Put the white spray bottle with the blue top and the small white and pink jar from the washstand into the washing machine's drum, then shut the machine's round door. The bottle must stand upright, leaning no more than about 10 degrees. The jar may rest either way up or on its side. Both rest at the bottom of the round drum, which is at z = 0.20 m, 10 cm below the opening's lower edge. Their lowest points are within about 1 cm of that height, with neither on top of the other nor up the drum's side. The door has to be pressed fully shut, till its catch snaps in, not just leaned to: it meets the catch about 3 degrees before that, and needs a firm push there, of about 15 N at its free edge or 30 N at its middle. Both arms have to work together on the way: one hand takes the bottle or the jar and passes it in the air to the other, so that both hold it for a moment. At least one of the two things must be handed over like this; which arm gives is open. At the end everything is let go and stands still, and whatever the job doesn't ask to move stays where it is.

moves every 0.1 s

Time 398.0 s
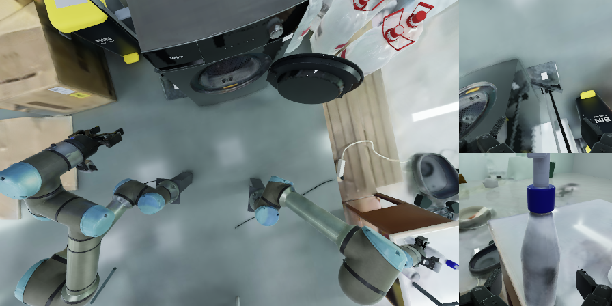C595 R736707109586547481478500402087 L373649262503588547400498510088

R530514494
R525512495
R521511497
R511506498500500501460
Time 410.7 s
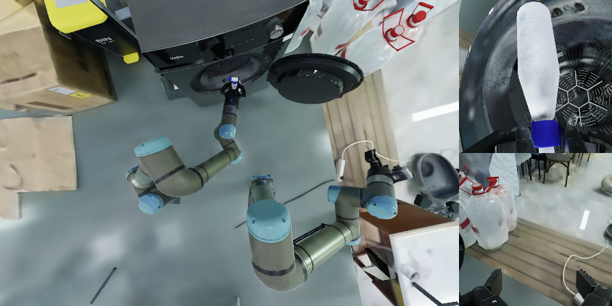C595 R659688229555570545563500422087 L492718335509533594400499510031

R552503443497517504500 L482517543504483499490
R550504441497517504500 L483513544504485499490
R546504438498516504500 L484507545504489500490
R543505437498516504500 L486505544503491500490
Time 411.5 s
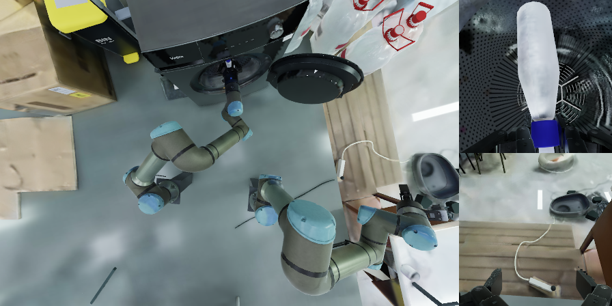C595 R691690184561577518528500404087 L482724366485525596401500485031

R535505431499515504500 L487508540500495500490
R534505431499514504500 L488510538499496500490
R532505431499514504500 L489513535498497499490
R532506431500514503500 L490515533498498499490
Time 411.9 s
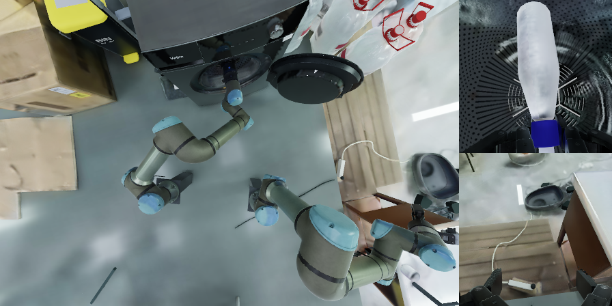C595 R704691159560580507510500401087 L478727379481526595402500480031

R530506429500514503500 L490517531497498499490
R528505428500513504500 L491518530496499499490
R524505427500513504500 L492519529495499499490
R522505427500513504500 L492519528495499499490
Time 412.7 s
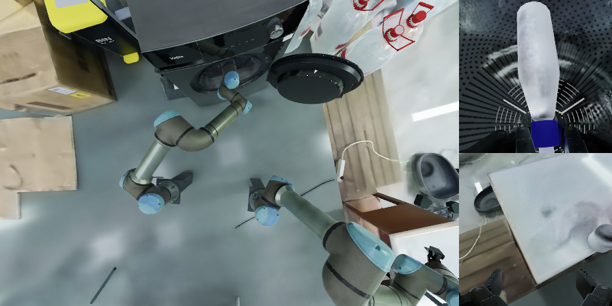C595 R721693107553584489479501402087 L472740400479537591403500477031

R511506424501512503500 L492520526495499499490
R511506425501512504500 L492520524496499499490
R515515431501510503500 L493520522496499499490
R518522439501509503500 L493521520497500499490
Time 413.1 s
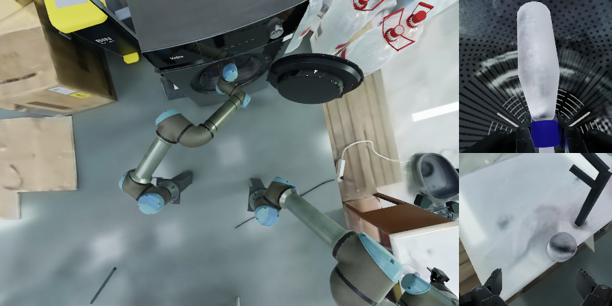C595 R726696081549586483465501406087 L470747408478542588403500477031

R521533455500506502500 L495521518497500499490
R521537467500504502500 L494521516497500499490
R518538482 L496517513
R515532488 L496515511498500500490
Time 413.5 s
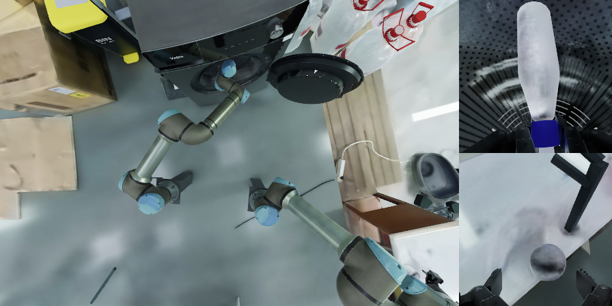C595 R733708070546586481461500408087 L468754414479545587403500477031

R508519495 L498508506
R503509498 L498504503
R500502499
R499502499
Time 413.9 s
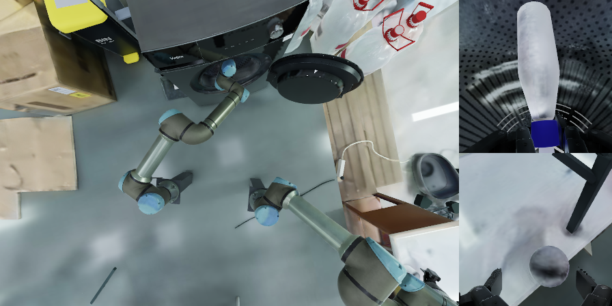C595 R735711069546587481461500408087 L468756415479545587403499477031

R499502499
R499503500
R499502499
R499502499
R499502499
R499502500
R499502500
R499502500
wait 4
R499506494 L500502500
R498510488500501500500 L500504500
R501516486 L499505500
R506518490 L499505500
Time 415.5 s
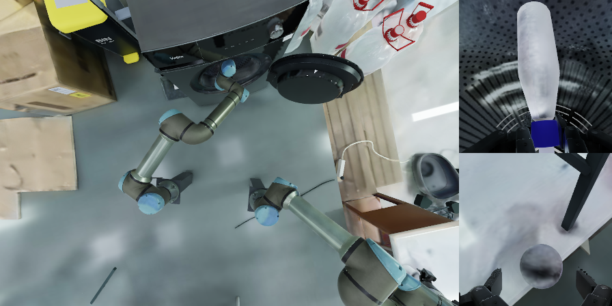C595 R735715066546587480460500408087 L467757415479545587403499477031

R510520494 L499504500500500499490
R512519494 L500505499
R511517495 L500504499
R510515496 L500505499
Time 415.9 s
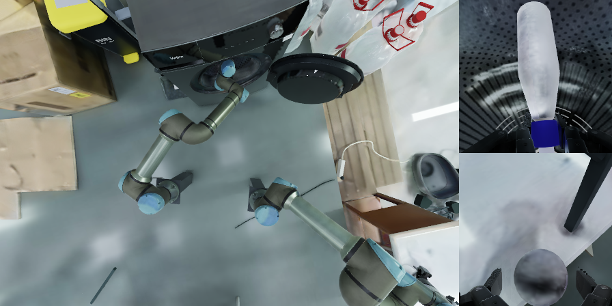C595 R738723064546587480460500408087 L467758415479545587403500477031

R506508498500500500460 L500504500499499500529
R503503499500500500460 L500502500499499500529
R501499500500500500460 L500500500500499500529
R500499501500500500460 L500501499500500500521
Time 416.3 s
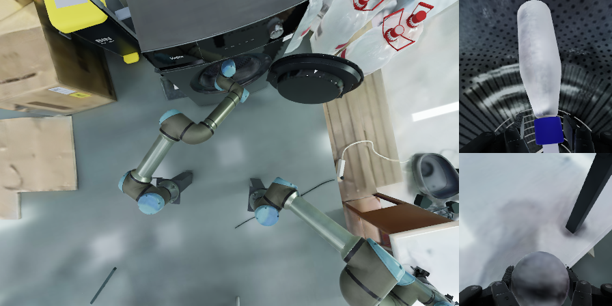C595 R739724063546587480460500408060 L467759415479546586403500476055

R500499501500500500460 L500501499500500500509
R500500501500500500460
R500500500500500500460 L501498500
R500499500 L501498500
R500499501
R500500501
R500500501
R500499500
R500499500
hold
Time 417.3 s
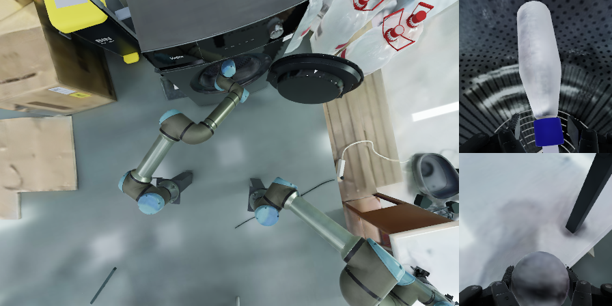C595 R739724063546587480460500408060 L467759415479546586403500476060

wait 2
R497489502 L502495491
R494478503 L505490481
R489463509 L508483467
R486456514 L510481461
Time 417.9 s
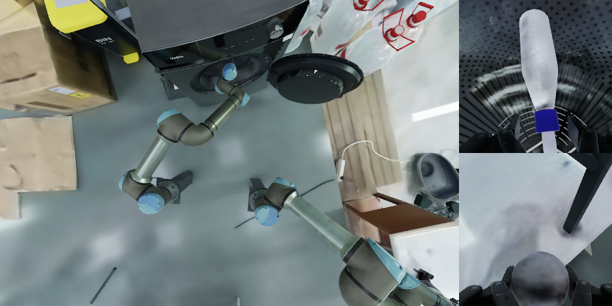C595 R736716065545587480460500408060 L469755407479546586403500476060

R484466536500496499490 L512479451501501500500
R486480555499493498490 L514479446501502500500
R487493571499490497490 L517479437501504500500
R488494573499490497490 L519478434501504500500
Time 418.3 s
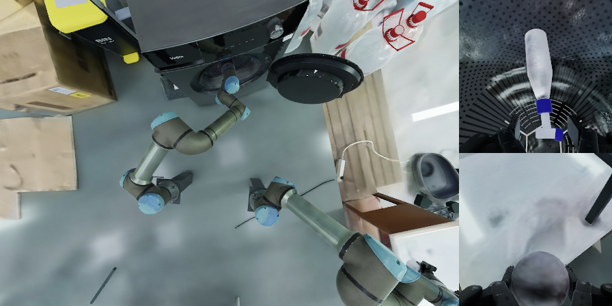C595 R731710085548586484468500405060 L475747387481545587402500479060

R487497575500490497490 L520480431502504501500
R487497575500490497490 L520479432502504501500
R487498575499490497490 L517479431501505500500
R487498574499490498490 L514478430500505500500
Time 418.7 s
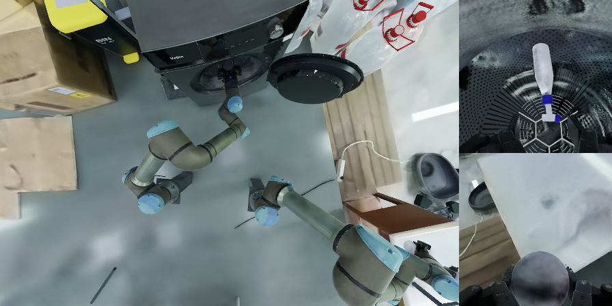C595 R726710112553585490480501402060 L482739361486543589401500484060

R485498574499490498490 L507477430499506500500
R483498573500490497490 L502476430499507500500
R480498573500490497490 L493473432497508500528
R478498573500490497490 L489473432496509500528
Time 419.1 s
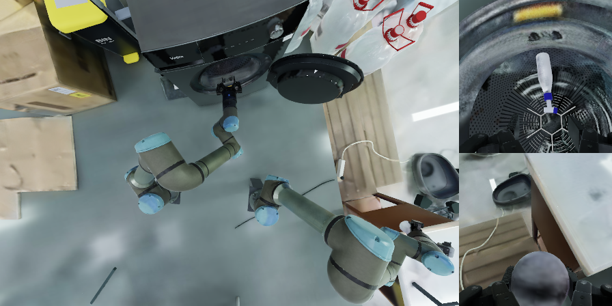C595 R719711139556583496493501400060 L482730336494545589400500493067

R475498572500489497490 L483471434495510500526
R473498571500489497490 L480472434495510500514
R471498570500488497490 L473471438495509500500
R469498570500489497490 L468471440494508500500
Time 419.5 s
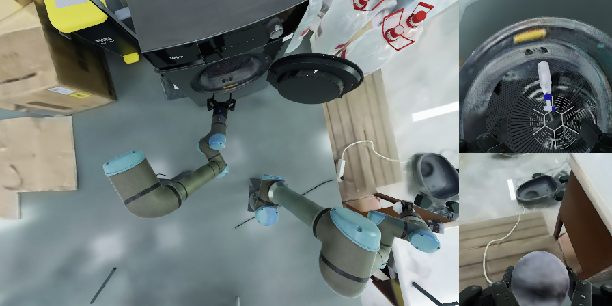C595 R709711164558581504507501400060 L473719313504551586400500505087

R467498569500488497490 L459471446494507500500
R466498568500489497490 L455471450494506500500
R464498566500488497490 L448471458494504501500
R463499566501488497490 L445471462494503501500
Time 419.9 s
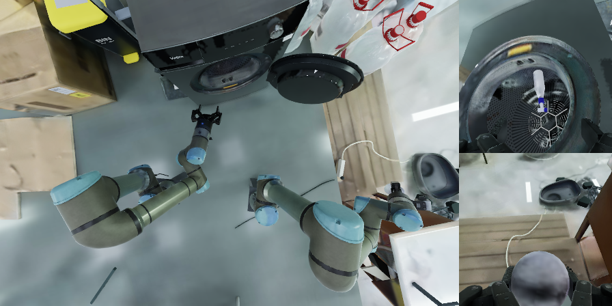C595 R696711189559580513521500402060 L457708295510557581401500512087

R461499564501487497490 L440472466494502501500
R459498564501487496490 L439473468494501501500
R456498562501487496490 L438473469494501501500
R455498562501487497490 L438472469494501501500
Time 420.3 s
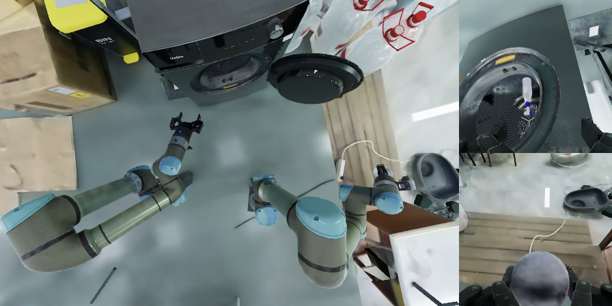C595 R681711212559577524536501407060 L435697283510563577401500514087

R453498559501487497490 L439473469494502501500
R452498559501487497490 L441473470494501501500
R449499556502487497490 L448478473495501500500
R449499556502486497490 L454480476496501500500
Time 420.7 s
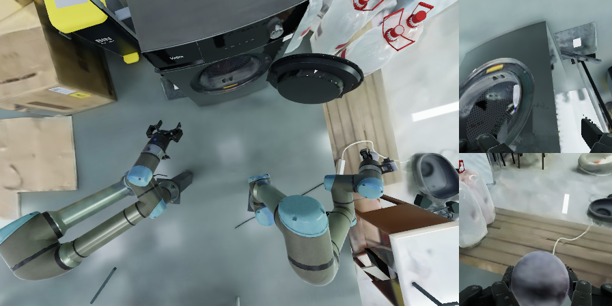C595 R663712233557575534551501414060 L414688273511568572401500515087

R446500553502486497490 L464485482497501500500
R445501553502486497490 L470487485497501501500
R442502550502486497490 L484493492
R441502549502485497490 L493497496
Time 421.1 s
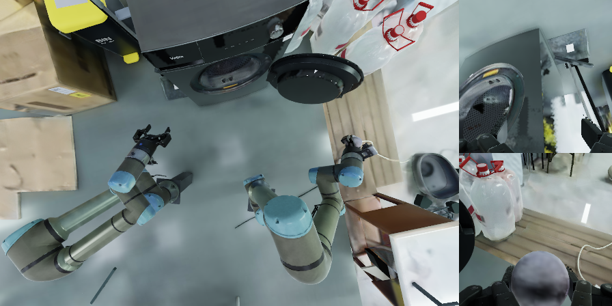C595 R643713251552572546566500425060 L405684268512570570401500516087

R440503546502485497490
R439504545503485498490
R438506543503486498490
R437507542503485498490
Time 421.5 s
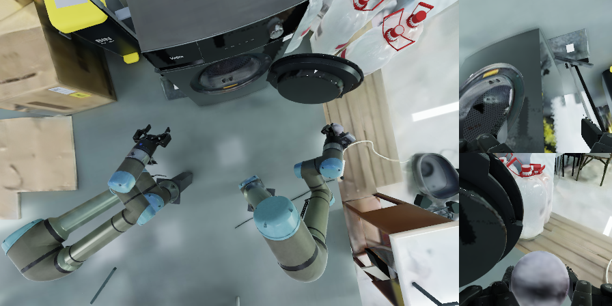C595 R620715267544569557578501438060 L405684268512570570401500516087

R436509540503485498490
R435510539503485498490
R434512537503486498490
R434512536503485498490
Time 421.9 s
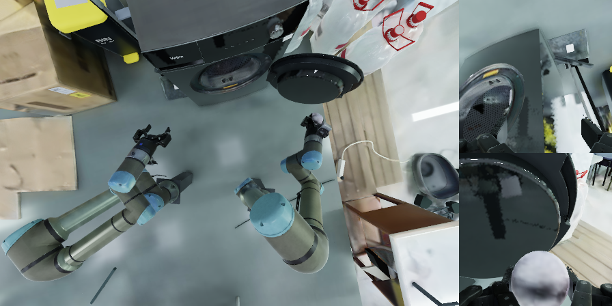C595 R597719281535566567589500454060 L405684268512571570401500516087

R433513533503485498490
R432514532503485499490
R430515528503485499490
R430515525503485499490
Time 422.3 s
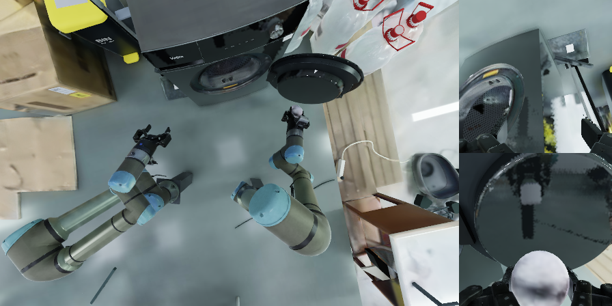C595 R572724292522563574596500471060 L405684268512571570401500516087

R428514521503485499490
R427514519503486499490
R427514514504486500490
R427515512504486500490
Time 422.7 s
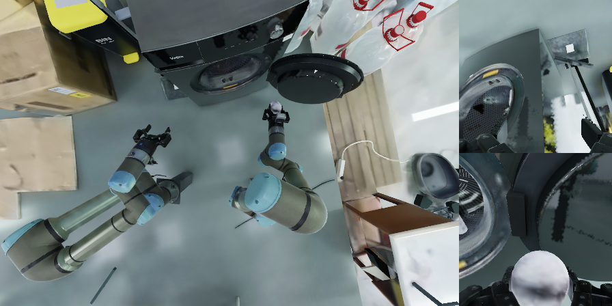C595 R545730299509560580599500489060 L405684268512571570401500516087

R427515514504486500490
R427515518503487499490
R431514526503489499490
R433514531503490500490
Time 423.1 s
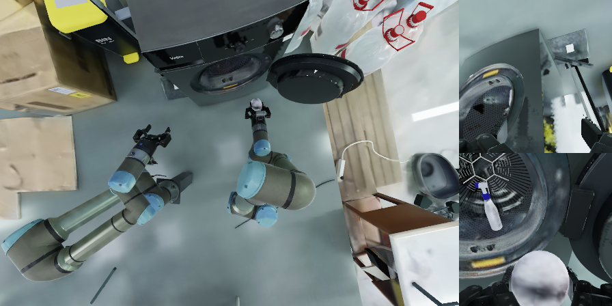C595 R519735306496557582600500505060 L405684268512571570401500516087

R438514540503492500490
R442514545503494500490
R452513547502496500490
R458512545502497500490
